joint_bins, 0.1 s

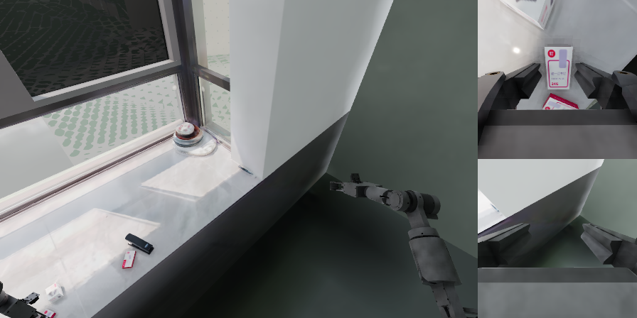R joints 108 -83 -65 -81 13 52 -10, 753 -454 237, 76 0 -65, 2 -100 3, 74. L joints 106 66 -83 -80 -33 59 2, 304 669 19, -1 0 -100, -31 -95 1, 53. Torso joints 117. Base. Camera 104 -2 970, 74 -1 -68, 0 -100 1

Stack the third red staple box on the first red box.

128 128 128 128 128 128 128 255 128 128 128 128 128 128 128 139 128 128 128 128
